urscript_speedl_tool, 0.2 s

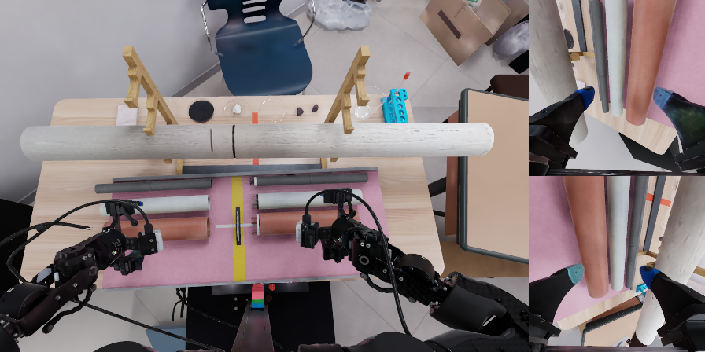R 158 666 107, -18 86 47, -4 -49 87, 91. L -276 666 81, 16 86 49, 5 49 -87, 91. Camera 833, 2 96 29, 100 -2 0

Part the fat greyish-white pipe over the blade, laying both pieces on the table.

speedl(in_tool([-0.111, 0.125, -0.016, -0.57, 0.02, -0.11]), a=5) # right
rq_move(1) # right
speedl(in_tool([-0.038, -0.125, 0.004, 0.56, 0.02, 0.14]), a=5) # left
rq_move(1) # left
